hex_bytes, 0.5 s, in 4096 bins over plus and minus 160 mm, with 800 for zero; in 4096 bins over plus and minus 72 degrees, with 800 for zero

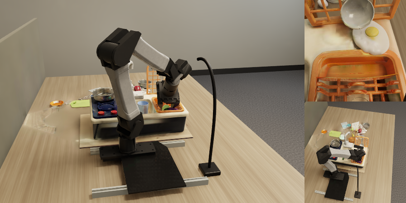R 68 507 1150, -10 71 70, 99 1 12, 41. Camera 597, 0 38 92, 100 -1 0

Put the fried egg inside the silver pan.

A2A8F46BB8088E075504C
